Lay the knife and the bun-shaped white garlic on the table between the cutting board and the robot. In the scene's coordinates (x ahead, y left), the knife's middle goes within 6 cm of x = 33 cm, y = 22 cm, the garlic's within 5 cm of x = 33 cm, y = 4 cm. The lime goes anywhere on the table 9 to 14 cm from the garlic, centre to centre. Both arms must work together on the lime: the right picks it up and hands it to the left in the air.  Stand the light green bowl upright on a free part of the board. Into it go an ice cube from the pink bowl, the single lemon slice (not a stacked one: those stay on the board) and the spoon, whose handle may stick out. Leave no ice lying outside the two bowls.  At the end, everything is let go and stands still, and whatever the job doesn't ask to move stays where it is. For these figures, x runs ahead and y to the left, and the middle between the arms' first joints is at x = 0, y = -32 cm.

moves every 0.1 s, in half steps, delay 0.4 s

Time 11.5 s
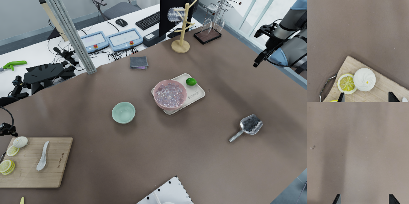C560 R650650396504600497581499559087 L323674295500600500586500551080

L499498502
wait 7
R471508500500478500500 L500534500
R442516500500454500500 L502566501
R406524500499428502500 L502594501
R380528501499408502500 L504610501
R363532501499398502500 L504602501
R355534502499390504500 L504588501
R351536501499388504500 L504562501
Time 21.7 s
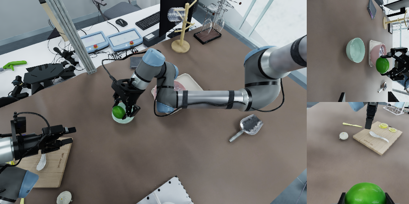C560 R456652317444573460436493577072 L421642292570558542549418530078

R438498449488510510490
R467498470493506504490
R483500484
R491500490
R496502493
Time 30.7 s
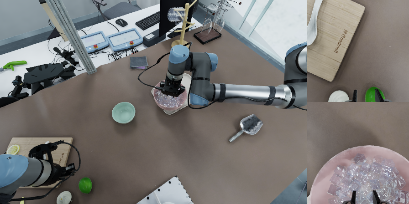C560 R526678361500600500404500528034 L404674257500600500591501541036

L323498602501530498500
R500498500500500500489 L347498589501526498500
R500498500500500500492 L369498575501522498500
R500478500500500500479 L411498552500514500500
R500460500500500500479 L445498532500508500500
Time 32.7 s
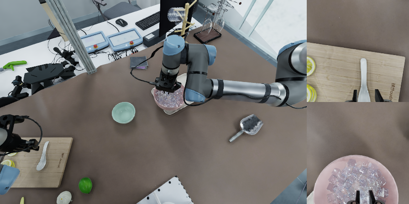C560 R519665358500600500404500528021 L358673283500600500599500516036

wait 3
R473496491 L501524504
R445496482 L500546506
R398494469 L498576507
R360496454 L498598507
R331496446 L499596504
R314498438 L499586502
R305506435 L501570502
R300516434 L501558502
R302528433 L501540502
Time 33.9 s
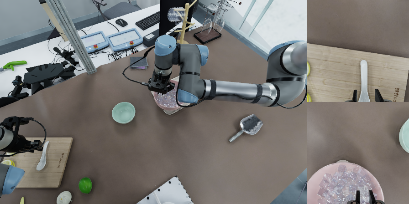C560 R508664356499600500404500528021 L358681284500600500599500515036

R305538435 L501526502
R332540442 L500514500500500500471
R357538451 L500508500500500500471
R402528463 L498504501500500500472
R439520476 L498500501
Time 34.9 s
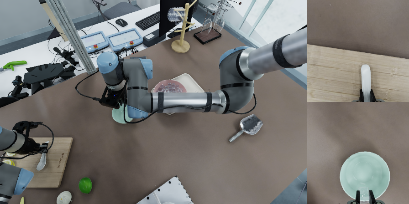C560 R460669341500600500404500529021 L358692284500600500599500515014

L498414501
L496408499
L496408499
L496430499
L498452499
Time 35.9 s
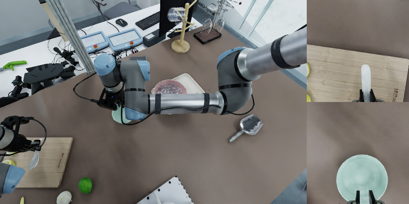C560 R458670340500600500404500528020 L358678285500600500599500515014

L498496499
L498496499
L498498499
L498498499
hold
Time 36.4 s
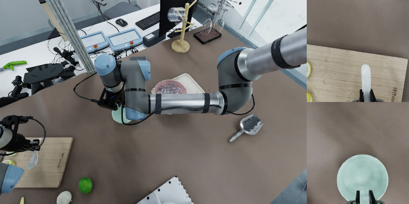C560 R458670340500600500404500528020 L358677284500600500599500515014

hold
R504524501
R511546503
R511582503
R511612501
R508610498
R506602498
R503582497
R503568497
R501548498
R501532496
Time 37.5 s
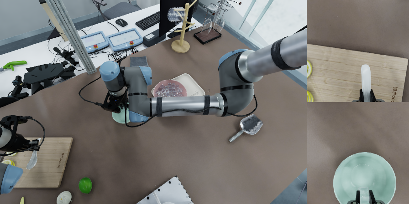C560 R459681341500600500404500528020 L358677284500600500599500515014

R501518496500500500514
R501510496500500500513
R501506496500500500513
R501504496500500500513
R501504496500500500511
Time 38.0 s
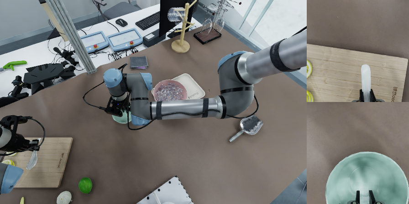C560 R460690341500600500404500528020 L358677284500600500599500515014

R501504498
R501504498
hold
hold
hold
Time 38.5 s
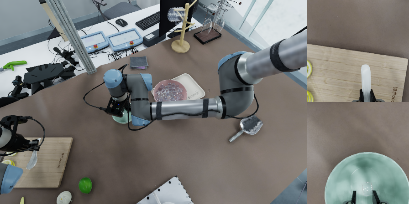C560 R460691341500600500404500528033 L358677284500600500599500515014

R500470500 L526490518504500501490
R500440500 L554480535509498502490
R514392504499500498540 L597462562514498504490
R527354509500500500540 L635448586520496505490
R570348520500500500540 L660446602522494504490
R607354526500500500540 L677448612524494506490
R644376532500500500540 L688460619526494505490
R671396537500500500529 L695470621526494505490
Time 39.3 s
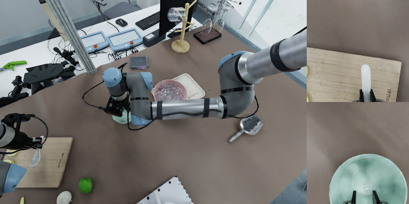C560 R460686340500600500404500528033 L363675288499600503599500516014

R686410539500500500515 L698480625528494504490
R694418540500500500514 L700486626528494504490
R697424542500500500507 L700492624528494504490
R699426541 L700494624528492504490
R696428540 L701494624528492504490
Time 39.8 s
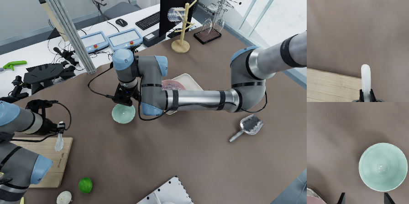C560 R477666344500600500404500528077 L389668305496599515598501519014

R694428539 L701494624529492506490
R668438534 L701496624527494507490
R643446528 L701496624527494507490
R599462520 L682532613524494506490
R562474512 L664568601524494504490
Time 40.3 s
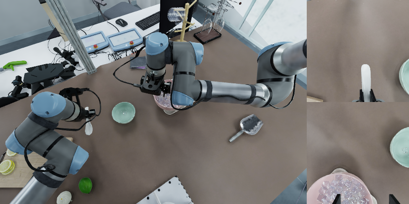C560 R509655351500600500404501528087 L422667326492595531597501523014

R533484507 L618590572518496503490
R516490504 L578600547513498501490
R507492502 L544588525506498500490
R502494501 L524576512
R501494502 L514552504
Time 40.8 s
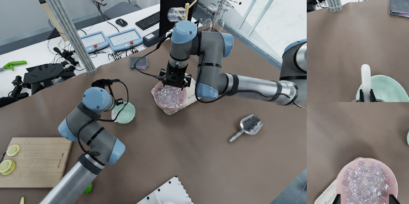C560 R526649354500600500404501528087 L448671343488590543596501526014

R500496500 L509532502
L506516500500500500514
L504508501500500500514
L504502501500500500514
L504502501500500500514
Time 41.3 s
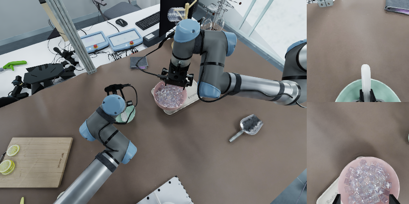C560 R527648354500600500404500528087 L453682346487588545596500527014

L504500501500500500507
L504500501
L504500501
hold
hold
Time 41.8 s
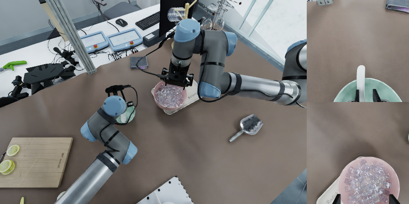C560 R527648354500600500404500528087 L453684346487588545596500527028

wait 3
L497474497
L495450495
L474436476483504484500
L451434458467506472500
L431448441451508458500
L419460427440508449500
L419474425439508447500
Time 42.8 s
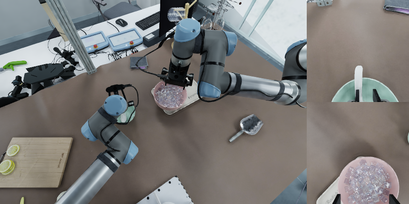C560 R527648354500600500404500528087 L455682346488589545596500527028

L422480429442508448500
L441488446456506461500
L459492464472504475500
L474496480484502486500
L483498490492500494500
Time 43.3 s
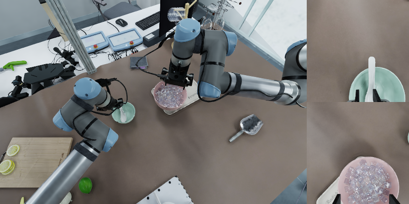C560 R527648354500600500404500528087 L446675337508597522596486525028

L488500495
L489500497
L491500498
L491500498
L491500498
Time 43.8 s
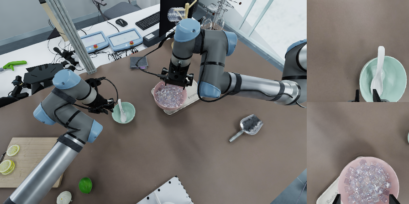C560 R527648354500600500404500528087 L441673332522597507594477526028

L493500498
L493502498
L496500499
hold
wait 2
L501528502
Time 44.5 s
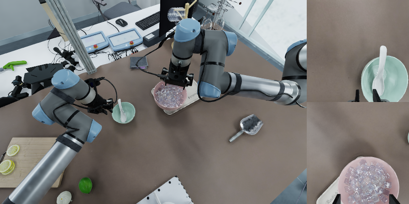C560 R527648354500600500404500528087 L440674332522597506594477526028

L504556505
L508574506
L516584506
L521576507
L520570505
L518550503
L513532502
L511518501499500498472
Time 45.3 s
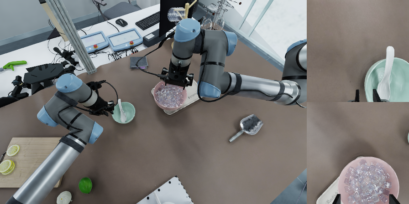C560 R527648354500600500404500528087 L440681332522597506594477526028

L509508502499500498472
L506502500499500498472
L506500500
L506498498500500500488
L504498499500500500495
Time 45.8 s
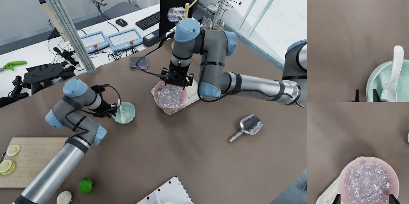C560 R527648354500600500404500528087 L441689333522597506594477526028

L502482499
L502464499
L494434493
L484408488
L463418479
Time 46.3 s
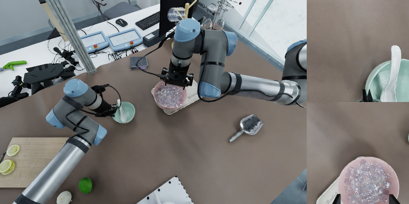C560 R527648354500600500404500528087 L442689333523597506594477526005

L450436469
L457460473
L467478480
L480488487
L488492493
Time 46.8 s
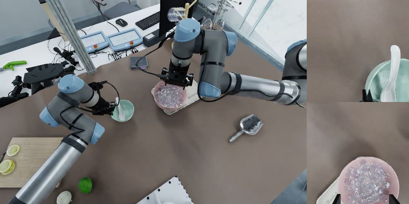C560 R527648354500600500404500528087 L440679332523597506594477526005

L493494496
L495496497
L496496499
L498496499
hold
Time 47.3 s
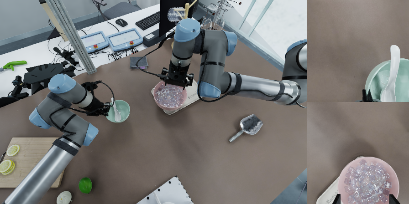C560 R527648354500600500404500528087 L436677329523597506594477526005

hold
L470498483
L441498469
L400496447
L368496429
L345494415
L333494408
L325494404
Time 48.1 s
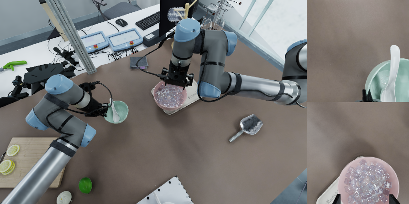C560 R527648354500600500404500528087 L433676327523597506594477526005

L323494403
L322494401
L322494401
L320494401
L320494401
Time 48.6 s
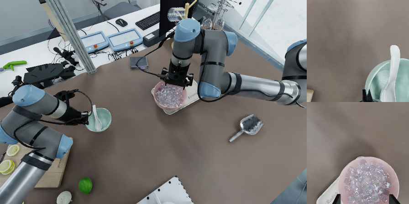C560 R527648354500600500404500528087 L410676315522597506594477527005

L320494401
L320494399
L322494399
L322494399
L322498401
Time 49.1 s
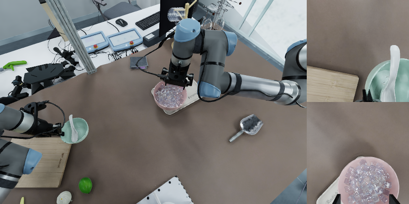C560 R527648354500600500404500528087 L383675300522597506594477527005

L322502401
L352526417
L381548434
L421556456
L453556474
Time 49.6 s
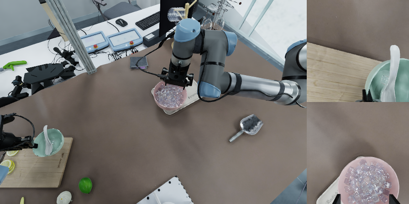C560 R527648354500600500404500528087 L356675285522597506594477526005

L475540486
L488526493
L496516495500500500522
L499508498500500500522
L500504500500500500522
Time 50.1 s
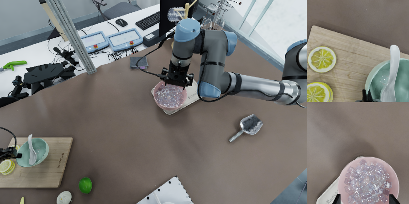C560 R527648354500600500404500528087 L338681276523597506594477526005

L500504500500500500522
L500504500500500500509
L502502499
hold
hold
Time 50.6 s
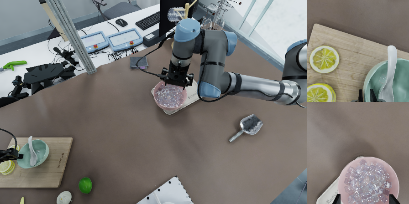C560 R527648354500600500404500528087 L338683276523597506594477526022

L495476497
L489450497
L453428511498500509540
L418414527495500518540
L388446546492500529540
L369480564489500536540
L380514561489500536534
L396540552491500534518
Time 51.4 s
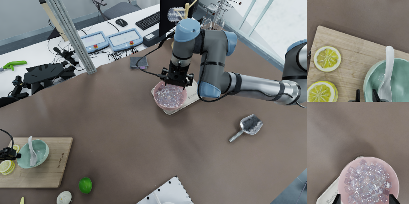C560 R527648354500600500404500528087 L336678276522597506594478526027

L429536537493500525510
L458528522496500516510
L481518514498500509500
L491510507
L497504505
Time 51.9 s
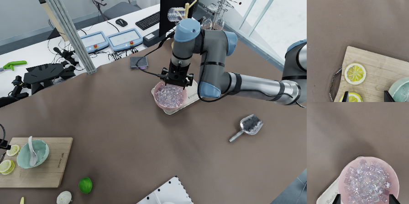C560 R527648354500600500404500528087 L319676284505600502596495527071

L499502504
hold
hold
hold
hold
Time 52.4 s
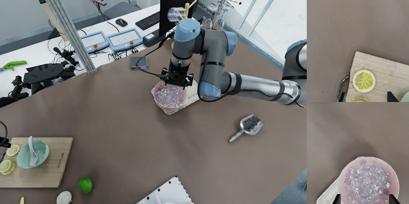C560 R527648354500600500404500528087 L315679285500600500596500527076

L502530501
L502560501
L501582502
L501594502
L501582502
L500568500
L500546500
L500528500
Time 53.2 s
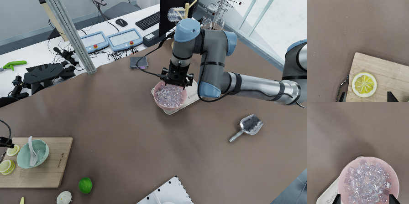C560 R527648354500600500404500528087 L315684286500600500596500527076

L500514500
L500506500
hold
hold
hold
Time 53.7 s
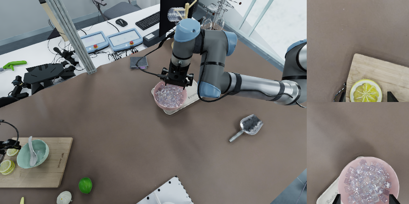C560 R527648354500600500404500528087 L315694286500600500596500527076

L500502500500500500478
L500502500500500500478
L500502500500500500478
hold
L500502500500500500493
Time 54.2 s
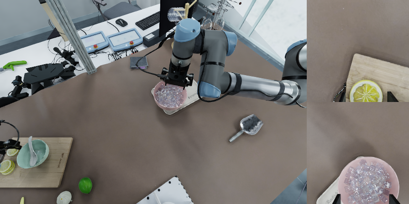C560 R527648354500600500404500528087 L315694286500600500596500527076

hold
L499490498498500501460
L499478498498500501460
L499450498498500499460
L499424498
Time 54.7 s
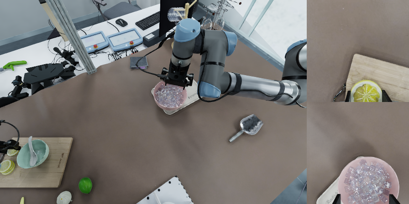C560 R527648354500600500404500528087 L315695286500600501596500527058

L497414497
L497412497
L497432497
L497454497
L497474497
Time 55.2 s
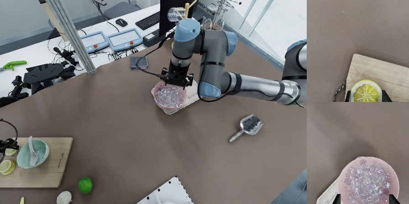C560 R527648354500600500404500528087 L315690286500600500596500527058

L497486497
L497492497
L497496497
L497496497
L497498497
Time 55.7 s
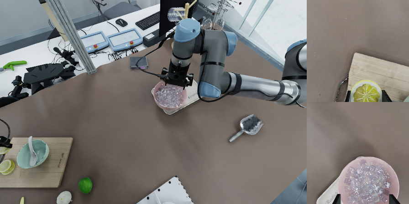C560 R527648354500600500404500528087 L315681286500600500596500527058

L498498499
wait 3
L519476495507500502490
L540454489514500504490
L588440479525500507490
L631436469534500509490
L670448460541500511490
L693462456543500513490
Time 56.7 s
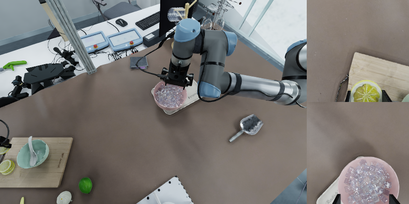C560 R527648354500600500404500528087 L316680286500600500596500527058

L686500458541500511490
L672534462536500509490
L625556471524500506490
L584566480515500502490
L549564488509500502490
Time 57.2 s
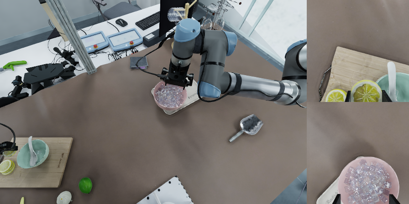C560 R527648354500600500404500528087 L335672282494598517596501527058

L526560495
L512546497
L506530498
L504518499500500500514
L502508499500500500511
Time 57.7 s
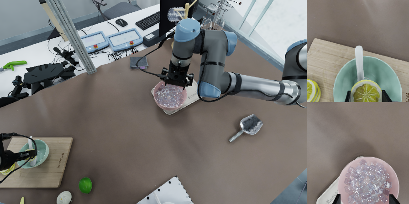C560 R527648354500600500404500528087 L352679278491595529596500527058

L502504499500500500511
L502502499500500500512
L502502499500500500508
hold
hold
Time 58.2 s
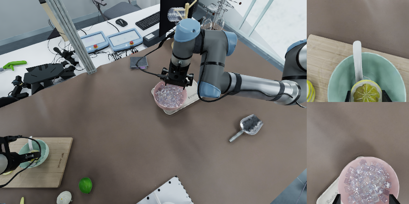C560 R527648354500600500404500528087 L353683277491595530596501527061

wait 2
L500474500
L500444500
L507400488491500496518
L512362476479500493518
L527346449464500489518
L541342426452500485518
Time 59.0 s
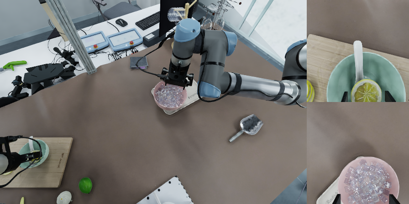C560 R527648354500600500404500528087 L354683277491595530596500527069

L546362420452500485500
L546386420454500486500
L534420443468500490500
L523450462479500493500
L513470480491500496500
